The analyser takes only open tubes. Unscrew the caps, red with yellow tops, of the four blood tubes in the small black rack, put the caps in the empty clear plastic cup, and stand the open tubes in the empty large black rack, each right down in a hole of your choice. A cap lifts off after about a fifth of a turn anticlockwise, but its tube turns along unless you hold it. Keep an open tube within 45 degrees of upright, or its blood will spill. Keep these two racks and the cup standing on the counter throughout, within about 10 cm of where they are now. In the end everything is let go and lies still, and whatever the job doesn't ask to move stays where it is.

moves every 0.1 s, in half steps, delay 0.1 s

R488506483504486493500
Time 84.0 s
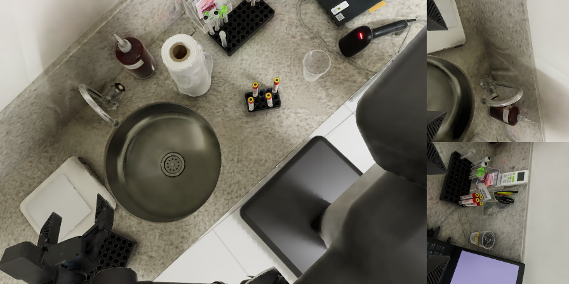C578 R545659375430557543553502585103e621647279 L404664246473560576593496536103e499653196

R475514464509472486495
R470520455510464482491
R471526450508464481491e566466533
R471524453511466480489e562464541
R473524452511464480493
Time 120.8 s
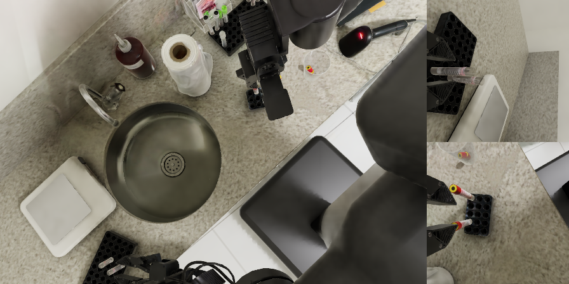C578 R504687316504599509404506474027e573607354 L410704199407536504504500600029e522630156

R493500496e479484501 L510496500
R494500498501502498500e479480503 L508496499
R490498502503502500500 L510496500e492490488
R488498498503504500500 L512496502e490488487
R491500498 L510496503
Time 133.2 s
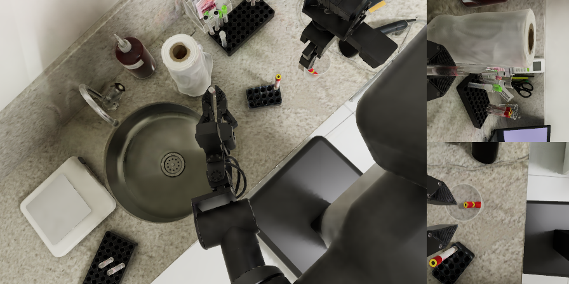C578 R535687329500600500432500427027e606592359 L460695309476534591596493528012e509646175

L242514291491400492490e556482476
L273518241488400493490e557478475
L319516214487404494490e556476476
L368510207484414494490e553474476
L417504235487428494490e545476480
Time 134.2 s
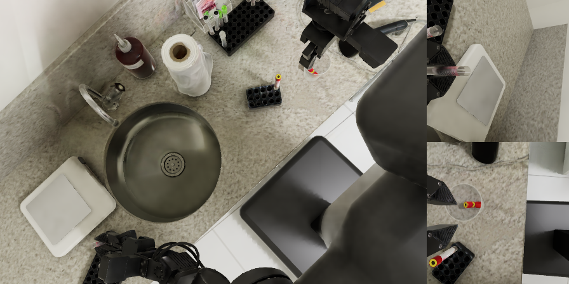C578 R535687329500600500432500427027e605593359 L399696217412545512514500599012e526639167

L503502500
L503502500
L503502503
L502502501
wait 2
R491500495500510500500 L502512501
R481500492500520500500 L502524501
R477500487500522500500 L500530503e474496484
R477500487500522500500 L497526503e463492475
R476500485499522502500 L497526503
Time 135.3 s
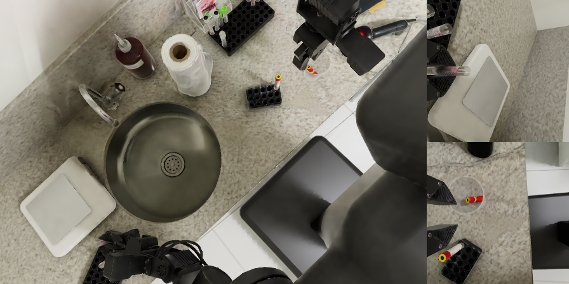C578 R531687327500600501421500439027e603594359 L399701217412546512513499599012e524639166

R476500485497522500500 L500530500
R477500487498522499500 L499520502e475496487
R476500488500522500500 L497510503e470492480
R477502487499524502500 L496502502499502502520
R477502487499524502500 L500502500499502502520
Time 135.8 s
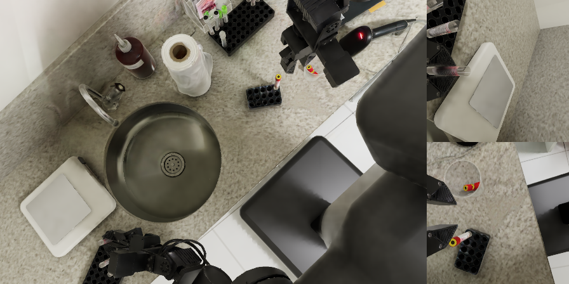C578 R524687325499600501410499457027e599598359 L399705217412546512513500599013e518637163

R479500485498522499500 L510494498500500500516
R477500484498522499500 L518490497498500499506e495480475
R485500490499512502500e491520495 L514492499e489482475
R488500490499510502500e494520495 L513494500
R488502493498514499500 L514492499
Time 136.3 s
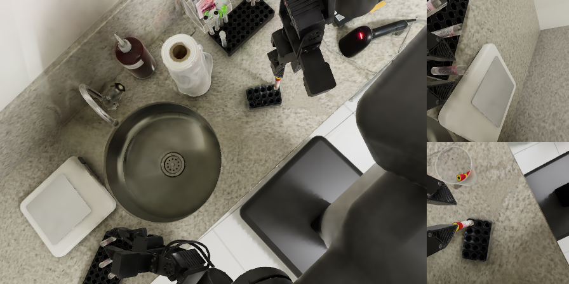C578 R520687322499600500404499472027e595602358 L402704217412546512513500599029e518635160

R486502491500514500500 L515492497
R491502495500508500500 L510494498
R494500495500506500500 L508496499e490488487
R493500496500508500500 L507494498e489488485
R491500495500508500500 L507494501
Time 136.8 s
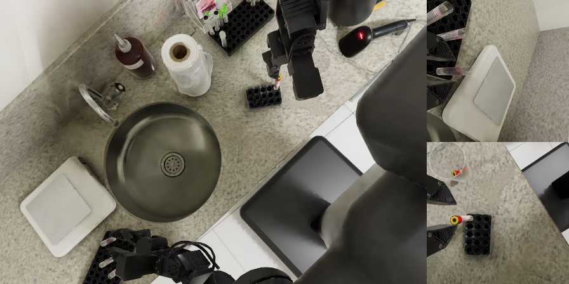C578 R517688321499600500402499481027e593604357 L405703216412546511513500599029e518633158

R491500495500508500500 L508494499
R491500495500508500500 L508494499
R493500496500506500500 L507496498
R496500499 L503498500
hold
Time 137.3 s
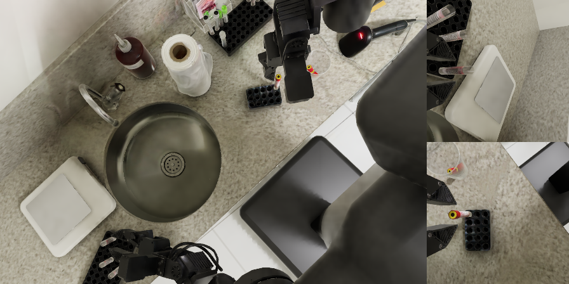C578 R515687320499600500401499487027e591605357 L406702216412546512513500599029e519632157

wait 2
L504500514502504501500e502502501
L517504555503518503500e501508508
L538512611504534501500e500516516
L564516661506548502500e497522523
L596516701510562503500e496528530
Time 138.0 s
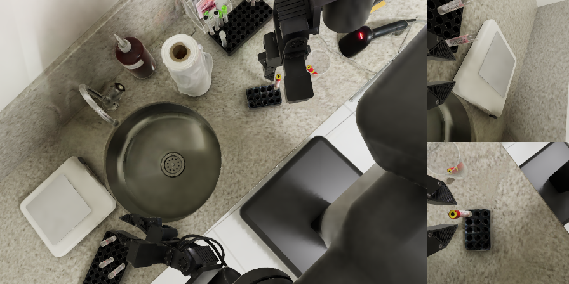C578 R515687320499600500401499487027e590605357 L414703236416544532535499593029e519634160

L631514725512574502500e495532535
L665506731510582503500e494532539
L696498724510586503500e494534542
L721494700507586504500e493532543
L732490668506584505500e493530543
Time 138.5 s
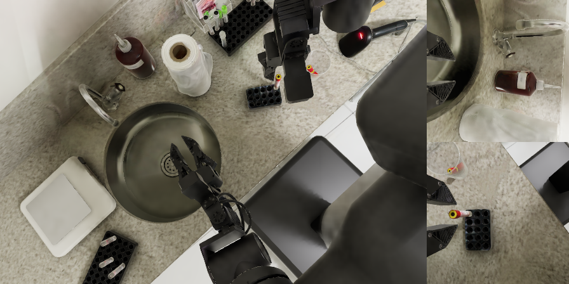C578 R515687320499600500401499487027e590605357 L460705292461537584590495544029e518641168

L729490631506580505500e493526541
L710492595505572507500e492522538
L673494560502560507500e493518531
L630494537502544504500e494514523
L574496520500526503500e496508515
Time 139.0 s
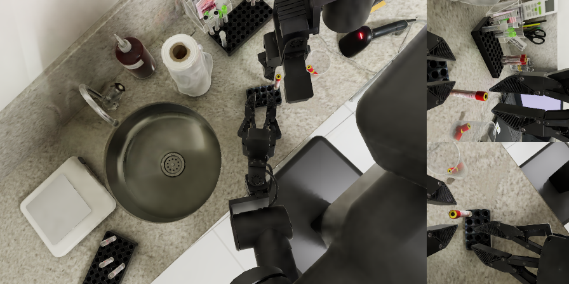C578 R515687320499600500401499487027e590605357 L510703314513534593599500486029e517646175

L528500507500510503500e496504507
hold
hold
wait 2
R500508500 L501504511
R500516500 L503508521
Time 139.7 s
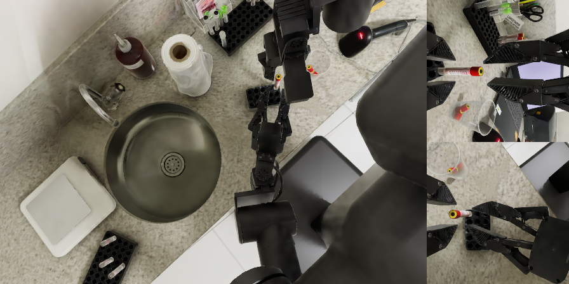C578 R515688320499600500401499487027e590606357 L513703315517534592598501481029e516647178

R503522497 L504506527
R504522495 L504506527e472512518
R505522497 L504506527e466512519
R503522497 L504510524
R504516495 L502506517
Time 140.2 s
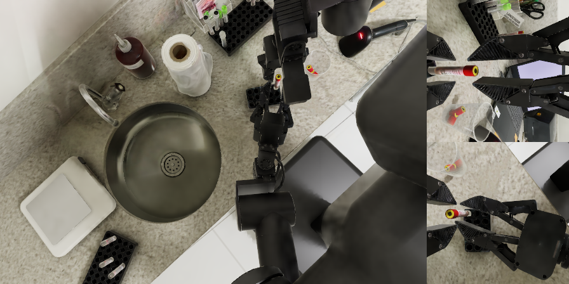C578 R515693321499600501401499487028e590607356 L515705321517534592598501481029e512649182

R504510495 L502502510
R503506497500500500473 L502502504500500500471e482502503
R503504497500500500473 L499502502500500500471e482502500
R503502497498500499481 L498502499500502500480
R503502497498498499487 L501504498498502499490
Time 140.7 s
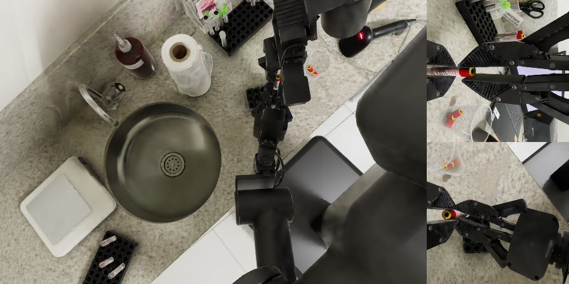C578 R515694321499600501401499487014e590607356 L515705323517534593598501481011e510650183

R503502497498498499487 L501504498498500499490
R503502497500500500487 L501502498498500499490
R501500498501458498490
R503500497501452498490
R503500500500432500490
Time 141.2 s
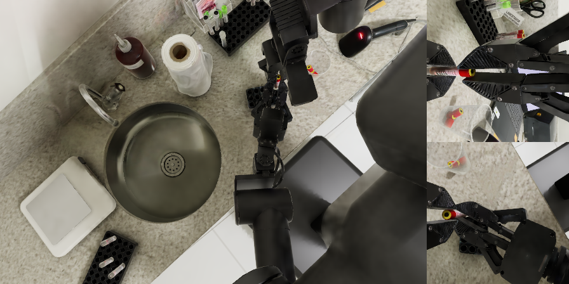C578 R515694320499600501405499468014e589605357 L515705323518534592598501481012e510650183

R501500498500408500490 Le483500499
R502500501501432498490 Le478500498
R500500503501430498490e463490501
R500502500501402498490e444486498
R499500502501388498490
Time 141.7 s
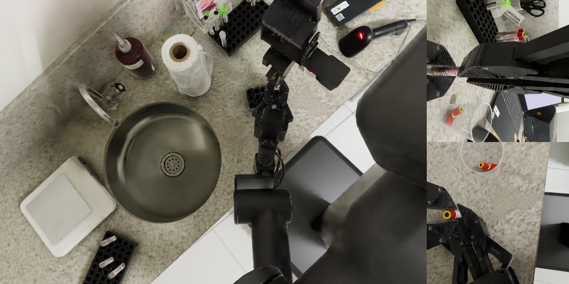C578 R515694320498600500453500412014e581599358 L515705322518534592598500481011e508650183

R499500502501386498490
R499500502501388498490
R499490502501438498490 Le480500499
R502480501501484498490e488494498 Le480500499
R502474501 L498496499
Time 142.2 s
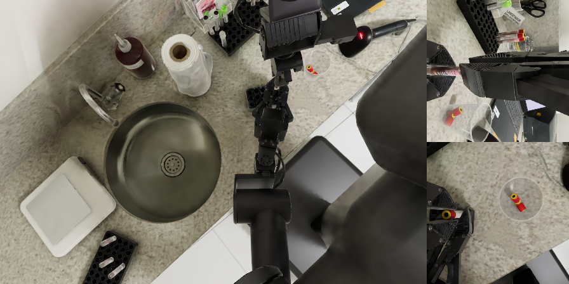C578 R515692320499600500522500402015e568595357 L515705323518534592598500481012e506650183

R499470502 L497492500
R500470503 L497482500
R498468506 L501472498
R501470506 L506468499
R504470508 L506470499
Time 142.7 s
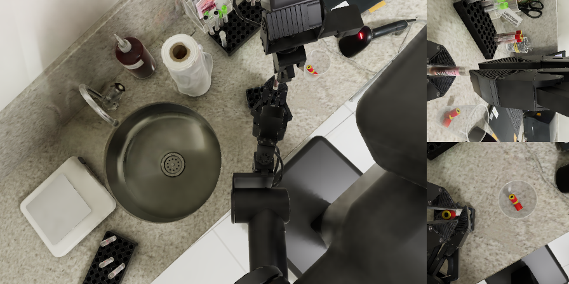C578 R516685320500600499522500402015e569591358 L514702322518535592598501481012e505649182

R510474510 L506470499
R513476513 L503470500
R508484509e509478505 L504480498
R501492506e500484503 L506490499
R498496506 L506496499
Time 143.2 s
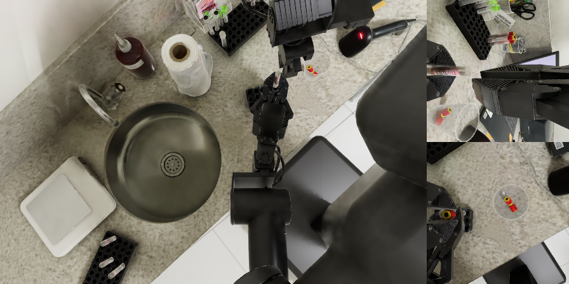C578 R519681321500600500522500402015e571588359 L514697322517535592598501481012e505649180

R497498503 L506496499
R497498503 L506496499
R497498503 L506494499
L504494501
L503496500
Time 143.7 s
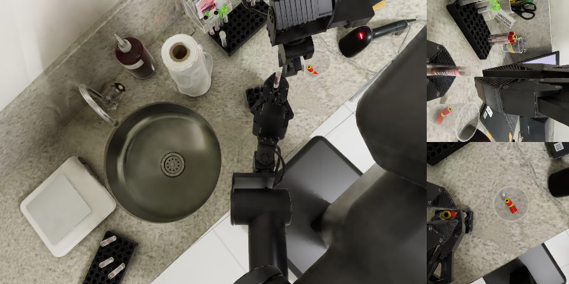C578 R518681321499600500522500402015e571587359 L515697322518535592598500481012e505649180

hold
hold
hold
R518506507500514500490
R537514515500526500490
R553522520500530497490
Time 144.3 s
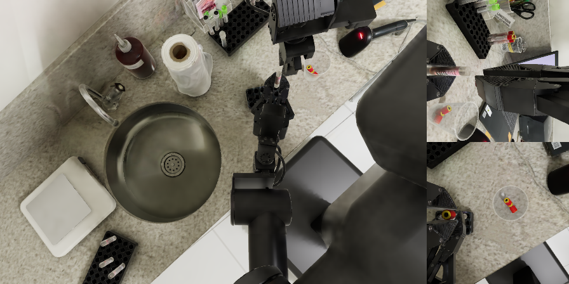C578 R521682323498600501513501401015e576587360 L515697322518534592598500481012e505649180

R554522516500530497490
R553522518498532499490
R554522516498532499490
R554522516498530499490
R554522513497530497490
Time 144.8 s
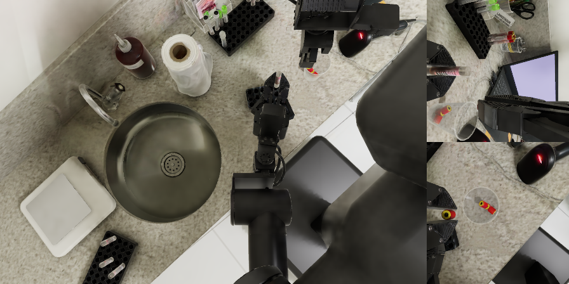C578 R533687328498600501485500401015e592590361 L515697322518534592598500481012e505649180

R545530514500526497490
R541538510500522497490
R527548502498512499490
R515556497497506497490
R508550496
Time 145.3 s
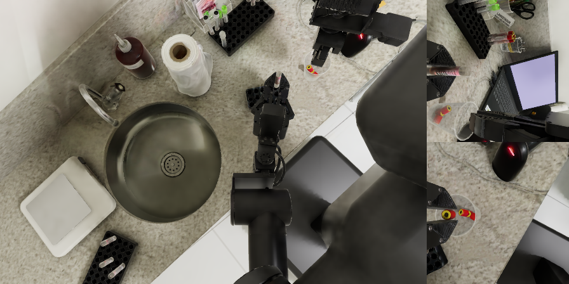C578 R540696331499600501470500405015e601593360 L515697322518534592598500481012e505649180

R505542497e495530493
R504528495498500499507e499524494
R502518494
R501508496500500500514
R501502498
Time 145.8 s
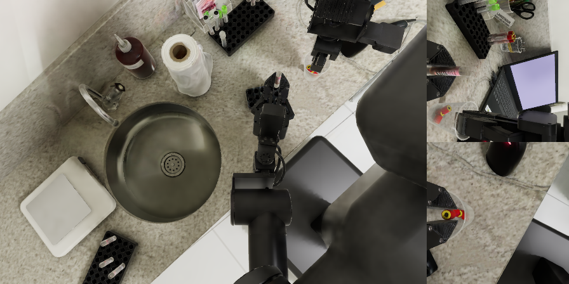C578 R540702331500600500470500405016e601597359 L515697322518534592598500481012e505649180

R501498498
R503498500
R503474500
R501450498
R496434502500498500507
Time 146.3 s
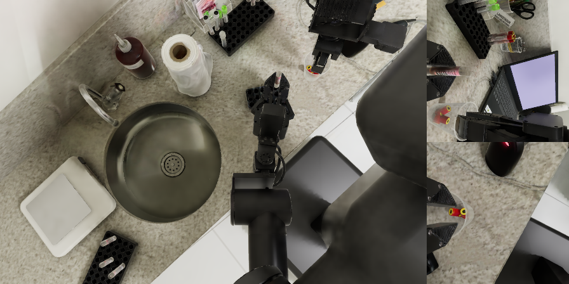C578 R541697330500600500469500405026e602595359 L515697322518534592598500481012e505649180

R495432503
R495426506502500501528
R496422505502500501527
R496452505502500501520
R496484505502498501507
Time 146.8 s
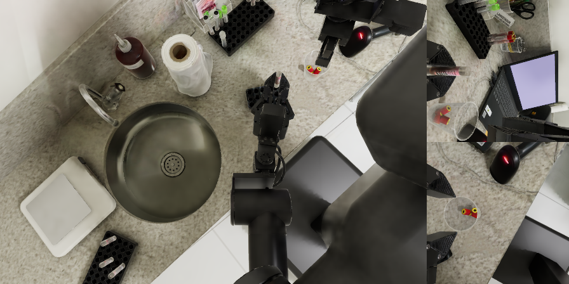C578 R540681331500600500470500405054e604589360 L515697322518534592598500481012e505649180

hold
Re504508498
Re504508498
hold
hold
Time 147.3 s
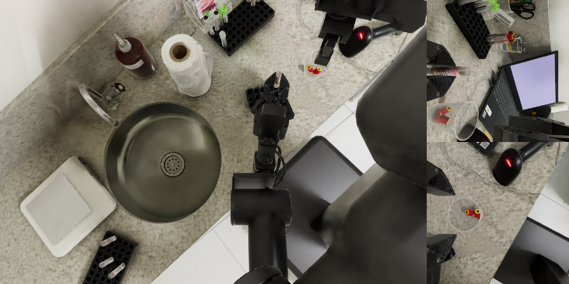C578 R540681331500600500470500404055e605589360 L515697322518534592598500481012e505648180

hold
L483498502501494498490e504500498
L435492501503476497490e514498493
L365490488505452494490e528494484
L303490459508432491490e543488476
L258504410505414488490e554482469
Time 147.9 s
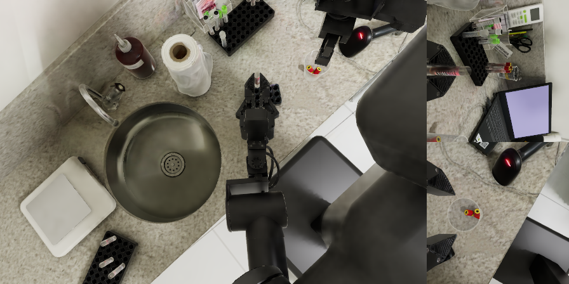C578 R540681331500600500470500404055e605589360 L490694320490530595599496512012e510647177

L231518346500400490490e560476464
L233526277496394492490e566468461
L347520346495438496490e542478475
L368520314494438498490e542476475
L342512233493414499490e551468472
